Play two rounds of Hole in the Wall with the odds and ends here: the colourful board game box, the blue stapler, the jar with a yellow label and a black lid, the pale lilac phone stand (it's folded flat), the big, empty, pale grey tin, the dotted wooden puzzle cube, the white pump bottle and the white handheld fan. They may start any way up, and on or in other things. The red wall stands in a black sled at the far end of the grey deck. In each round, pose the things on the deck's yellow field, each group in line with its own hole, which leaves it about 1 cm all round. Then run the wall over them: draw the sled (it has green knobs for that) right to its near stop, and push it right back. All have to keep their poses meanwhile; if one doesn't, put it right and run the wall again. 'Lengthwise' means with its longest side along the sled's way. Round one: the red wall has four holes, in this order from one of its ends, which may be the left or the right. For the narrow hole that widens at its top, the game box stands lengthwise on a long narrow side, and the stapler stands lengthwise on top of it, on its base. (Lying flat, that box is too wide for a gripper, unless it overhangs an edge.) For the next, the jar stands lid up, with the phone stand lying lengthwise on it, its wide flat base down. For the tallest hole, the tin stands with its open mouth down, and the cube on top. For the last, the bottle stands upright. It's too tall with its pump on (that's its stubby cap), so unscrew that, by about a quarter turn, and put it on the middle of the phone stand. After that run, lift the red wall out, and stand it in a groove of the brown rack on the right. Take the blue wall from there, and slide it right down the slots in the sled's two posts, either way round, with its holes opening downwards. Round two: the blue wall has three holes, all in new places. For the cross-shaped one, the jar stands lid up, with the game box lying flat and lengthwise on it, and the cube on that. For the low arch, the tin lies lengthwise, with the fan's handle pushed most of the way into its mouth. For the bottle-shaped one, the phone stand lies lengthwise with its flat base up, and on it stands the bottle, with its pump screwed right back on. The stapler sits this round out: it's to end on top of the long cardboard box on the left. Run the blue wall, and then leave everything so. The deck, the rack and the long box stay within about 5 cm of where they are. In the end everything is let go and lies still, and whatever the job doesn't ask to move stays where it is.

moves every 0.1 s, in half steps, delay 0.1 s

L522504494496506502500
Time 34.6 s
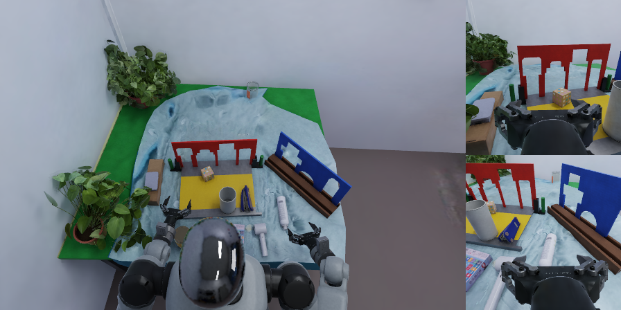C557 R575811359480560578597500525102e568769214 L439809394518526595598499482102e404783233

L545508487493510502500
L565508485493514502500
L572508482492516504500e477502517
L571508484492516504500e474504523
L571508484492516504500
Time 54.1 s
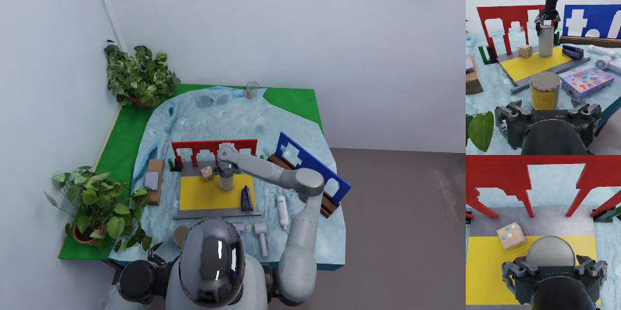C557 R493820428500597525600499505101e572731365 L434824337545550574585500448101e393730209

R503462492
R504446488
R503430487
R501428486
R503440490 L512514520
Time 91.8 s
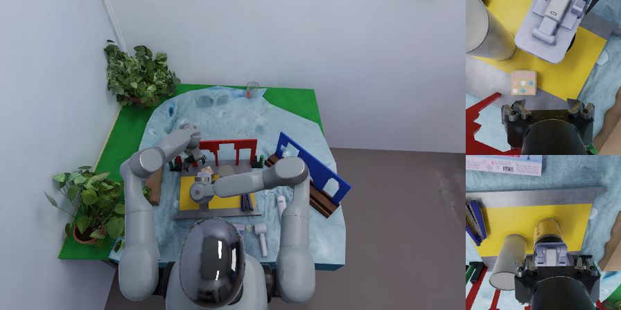C557 R466810405491586549400492495067e555712369 L450828440500600499413499450087e420704370

R505524509502502494490e493530502
R503522502e496534502
R501516498 Le486512499
R503510502 Le481514498
R502510504
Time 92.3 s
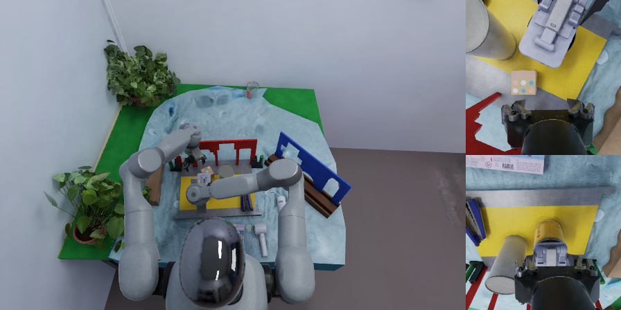C557 R466815406495586550400498494067e551717370 L450828440499600500413499450087e418705370

R502514504
R500514503e500524500
R503510502e503526500
R503508500
R506506499 Le490508500
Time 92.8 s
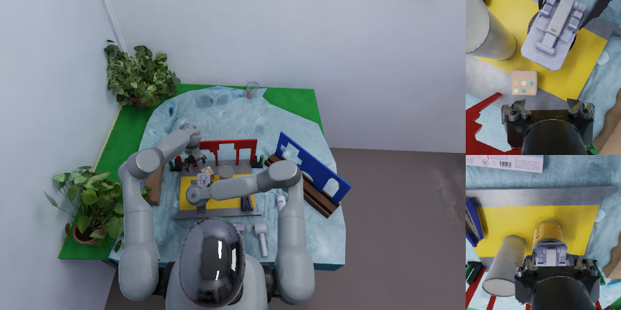C557 R465817407495586551400498494067e551720370 L451828440500600499413500450087e417706370

R506504499498502499522 Le490508500
R506504499498500499522
R506504499500500497520
R504502501500502497507
R504502501
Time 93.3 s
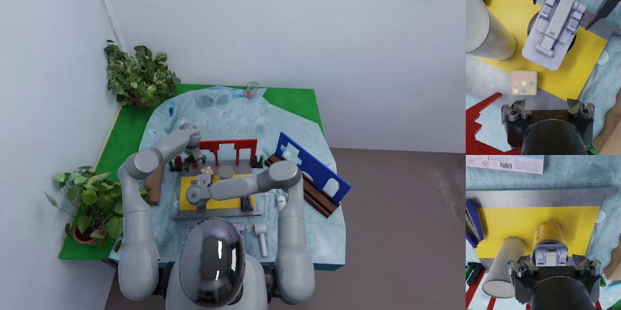C557 R465817406495586550400498494087e551721370 L451828440500600499413500450087e416707370

hold
R503500502
R503500502
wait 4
R502492494
R501482488
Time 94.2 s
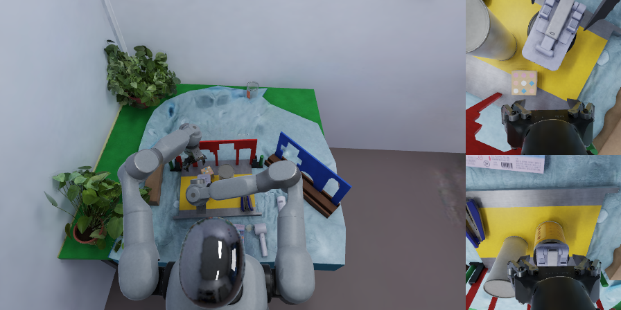C557 R466817406497586550400499495088e551720370 L451828440500600499413500450087e416707370

R500460477
R502444474
R501448476 L520500500
R502458481 L540500498500502500500e509518505
R503478490 L566504496498504499500e522526507
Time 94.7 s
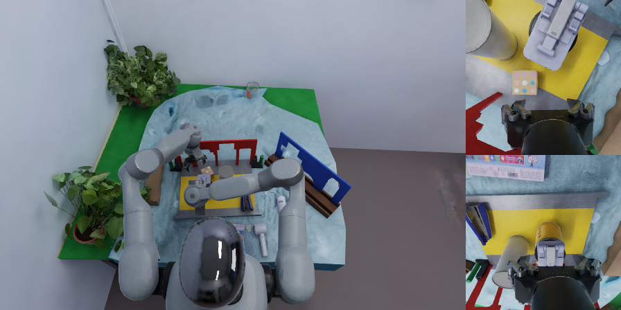C557 R466808401497587550400499495088e552716370 L452828440499600500413499450087e417708370

R501490498 L575512495500504497500
Re498480499 L567512499
Re498478499 L536536500
R500498503 L510560500
L497556498e502554501
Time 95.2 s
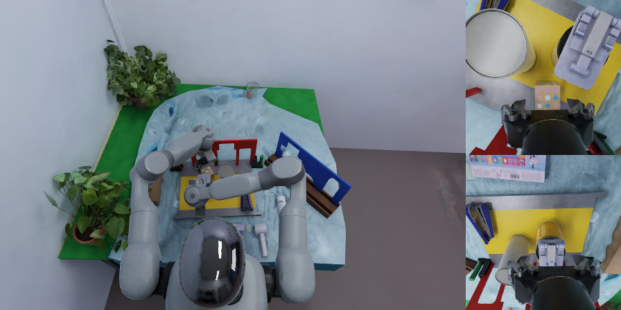C557 R466806400497586550400499495088e552712369 L466833440501600500412501452087e424714372

L498542499e497550500
L503538502
L502526501498500499460
Re498488499 L501510498498502499460
Re498488499 L502498501500502500460
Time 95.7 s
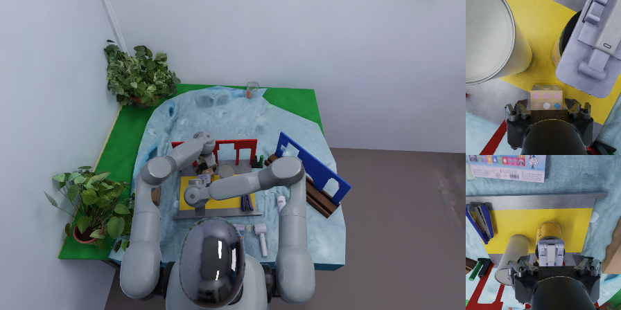C557 R466806400497586550400499495088e551712369 L465843439500600499412500452068e425723372

L502498501500500500460
L502498501500500500460
L502498501500500500460
L503500500500500500460
L503488500
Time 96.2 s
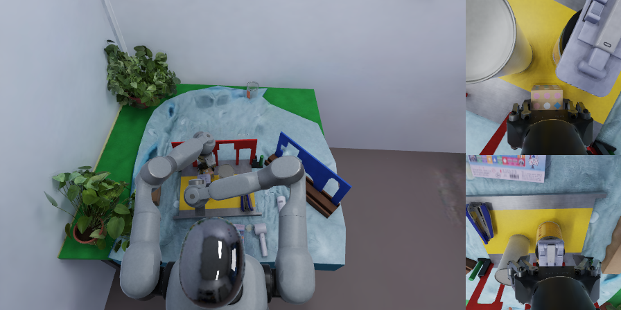C557 R466806400497586550400499495088e551711369 L465843439500600499412500452056e425723372

L502476501
L502468501
L500470503
L503476500e482498497
L503480500e482504497
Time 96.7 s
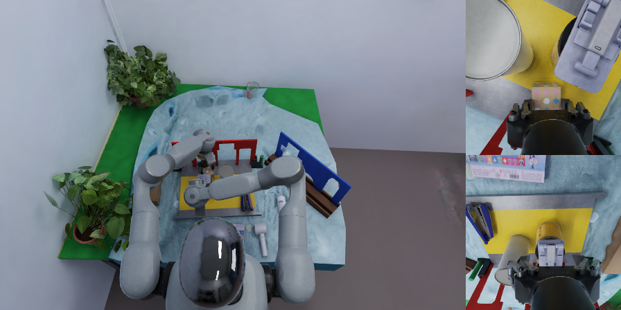C557 R466806400497586550400499495088e551711369 L465837440500600499412499452056e423720372

L504486498
L502490497
L501488498
L502484501
Re498488499 L502484501
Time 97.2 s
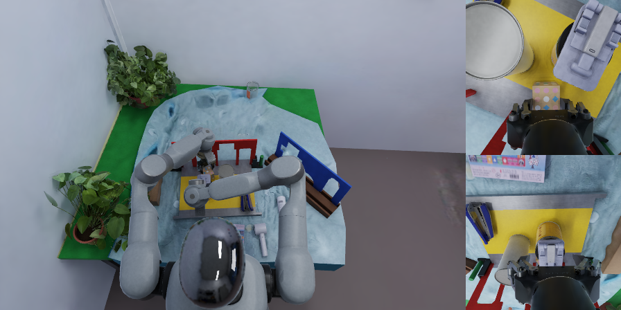C557 R466806400497586550400499495088e551710369 L465834439500600499412499452056e421720372

Re498488499 L502490501
L500494500e493504499
Le493506499
hold
hold
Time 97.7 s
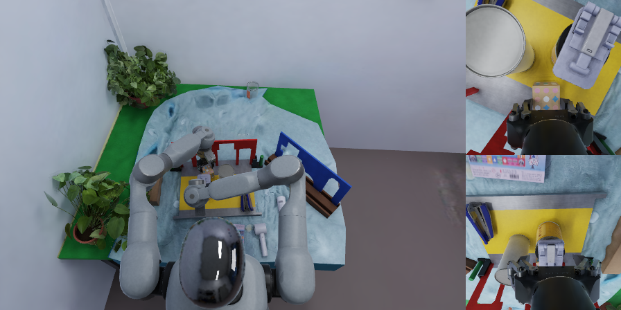C557 R466806400497586550400499495088e551709369 L465832440500600499412500452056e420719371

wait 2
R512490491492506504509 L494490508504508501490
R525480481487512507509 L487480517509516502490
R543474477483518509507 L475456516510524503490
R552478469479522511500 L467440510510528503490
R541484476483518509500 L475450503509522502490
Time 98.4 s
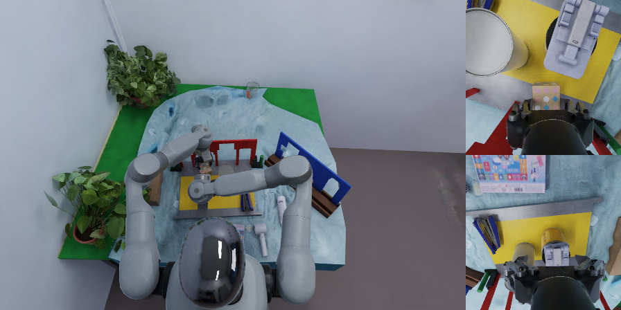C557 R472803395496591541400494505097e558709368 L461827442499600505407501463056e416715370

R540494478484516508500e545482487 L492448491506516502490e463472486
R543502470481516508500e551482484 L502438481505516504490e469468488
R550500478484518508500 L508428486505516504490
R547504476483518509500 L521432486502512504490
R543508470481518511500 L532438482499508502490
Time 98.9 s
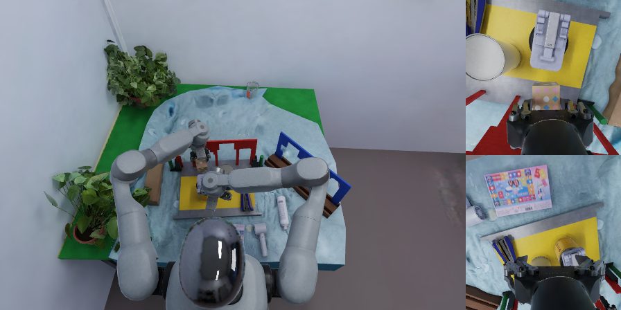C557 R482802388495596527403489521097e572707364 L459812441496599510403499476056e408706367

R545512471481518511500e556500477 L539436482499506502490
R543516470480518510500e554498476 L547444481496506502490
R548518474481518508500 L556452477494506501490
R545518474483518509500 L556456477496506499490
R544524473481518508500 L559468480496506499490
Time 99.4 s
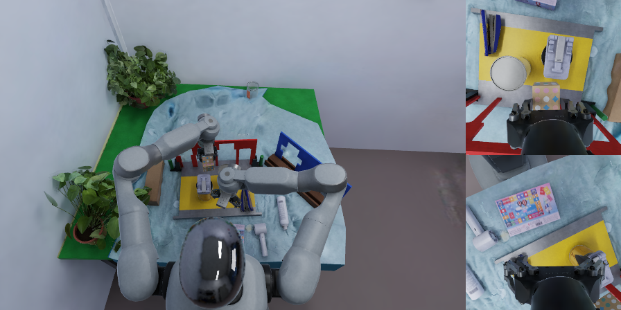C557 R493806381489599511409485538097e585710359 L469799435496600507402497481056e413699368

R542528472481518508500 L567482476495506496490
R541528473481518508500 L570490475495508496490
R541532473480518510500 L566500477492510497490e545496507
R538538474479518511500 L572508480492514497490e551502509
R537538478480518510500 L561510484495514496490
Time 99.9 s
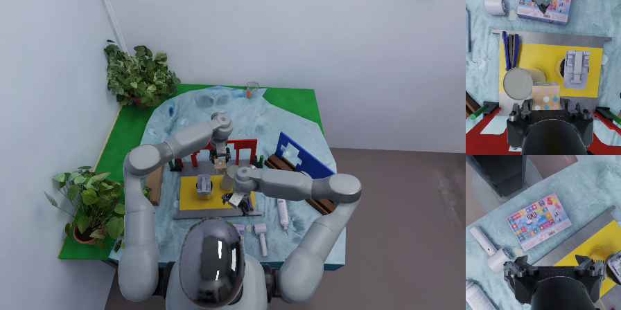C557 R502812374481598497417486554097e598717351 L486796429498600502401499489056e422698369

R537546478478520508500 L536524490497508498490
R538554477476524512500 L518538496497504498490
R532544485482518507500 L506532499
R527544488482516507500 L500520500
R517544488483516509500 L502514501
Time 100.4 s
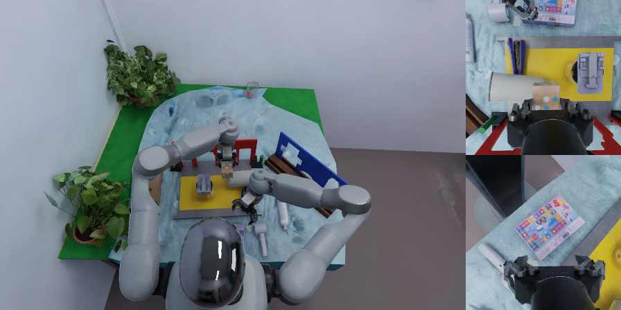C557 R510823369473595484427490568097e606724344 L492802426500600499400500494056e427701371

R526550490482518507500 L503516500
R518530493489512504500 L500510500
R511524499492510504500
R507524498491508505500
R510528497490508503500
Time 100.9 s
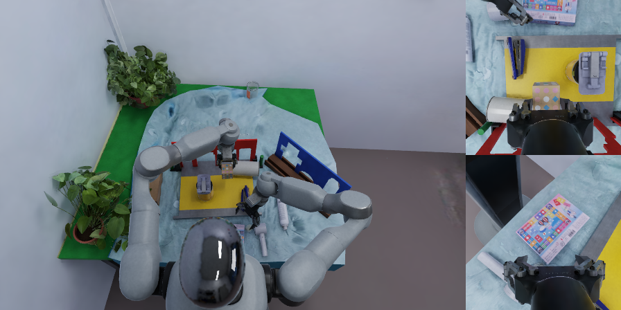C557 R513831366464590476435495576097e609730341 L493804427500600499400500494056e427703371

R508524499493508502500
R506518499493506502500e505520491
R507516498493506502500
R506514499496506502500
R506512499496506502500
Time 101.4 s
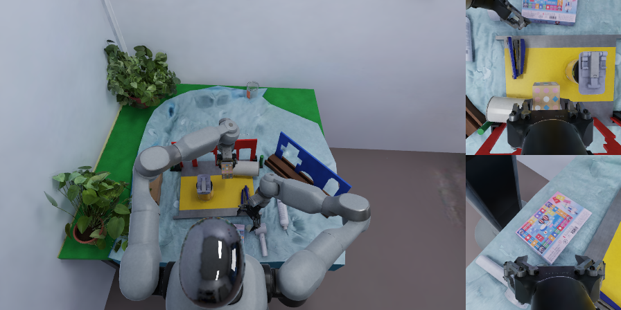C557 R514836365461588473440498580097e609734340 L493804427500600499400500494056e427703371

R506512499496504502500
R506510502
R504506501 L500500500500500500522
L500500500500500500522
L500500500500500500520
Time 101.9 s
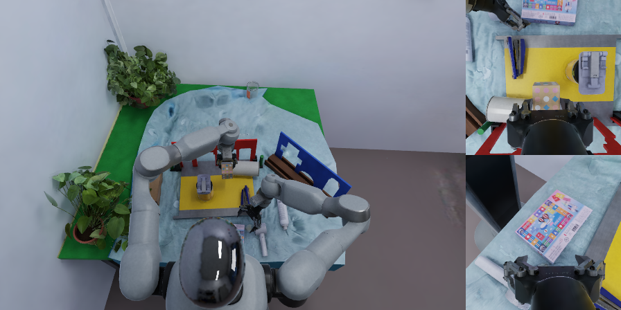C557 R514838365460587472441499581097e609735339 L493804427500600499400500494064e427703371

L500500500500500500507
hold
hold
hold
hold
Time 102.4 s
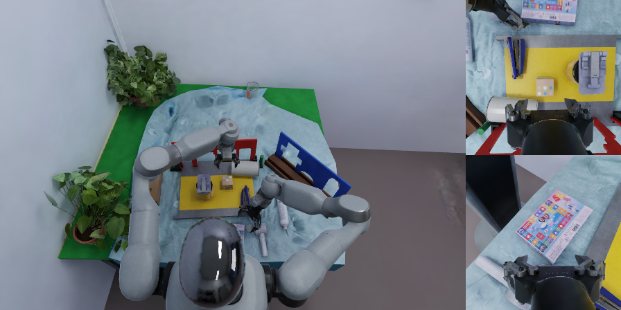C557 R514838365460587472441499581097e609735339 L493804427500600499400500494077e427703371

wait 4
R499490504503492500500 L501518498500500500513
R499482507507484498500 L501534498500500500513
R499472512511478499500 L501558496499500502510
R497468513511474499500 L500572497
R497472513510476497500 L499568494
